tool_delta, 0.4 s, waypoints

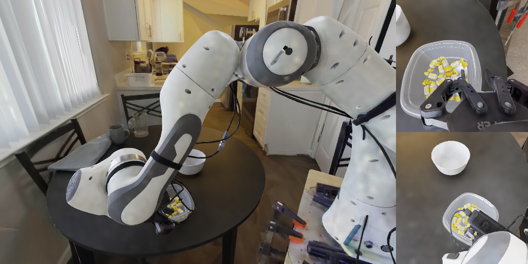R -79 529 478, 55 73 41, 42 18 -89, 48. Camera 578, 0 41 91, 100 -1 0

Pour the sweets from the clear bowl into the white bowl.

R498503503499497503453
